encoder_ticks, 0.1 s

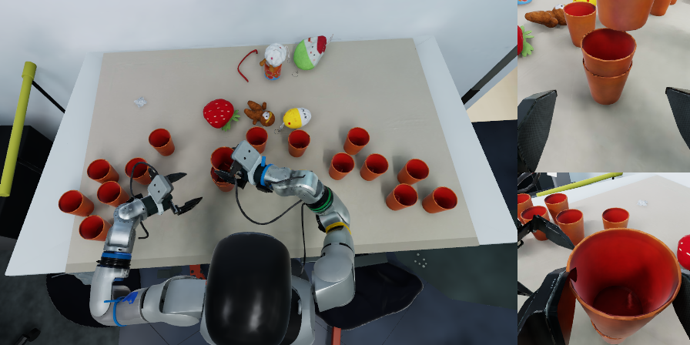R joints -61 -22 24 -20 70 65 -12, 315 61 193, 51 79 -34, 84 -55 -1, 66. L joints 10 69 19 -13 -50 16 -50, 277 163 127, 48 -80 -37, -86 -52 1, 81. Camera 2 1 872, 38 -3 -93, -9 -100 0
1352,1798,2317,1816,2848,2784,1908,66,2161,2829,2262,1898,1485,2225,1479,81

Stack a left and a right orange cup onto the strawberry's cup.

1327,1820,2366,1875,2789,2743,1962,56,2373,2860,2565,1877,1425,2317,1439,82
